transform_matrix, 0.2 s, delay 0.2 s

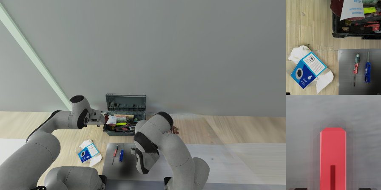R 228 -57 39, -1 -2 -100, -20 -98 2, 46. L 322 306 400, -3 0 -100, 0 -100 0, 78. Camera -94 -54 1204, 66 1 -75, 2 -100 1
right matrix: 0.980 -0.197 -0.006 0.228 -0.198 -0.980 -0.021 -0.057 -0.001 0.022 -1.000 0.039; gripper: 0.046
left matrix: 0.999 -0.002 -0.034 0.322 -0.002 -1.000 0.003 0.306 -0.034 -0.003 -0.999 0.400; gripper: 0.078

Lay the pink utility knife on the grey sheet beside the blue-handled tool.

right matrix: 0.979 -0.206 -0.005 0.229 -0.206 -0.979 -0.004 -0.055 -0.004 0.005 -1.000 0.019; gripper: 0.048
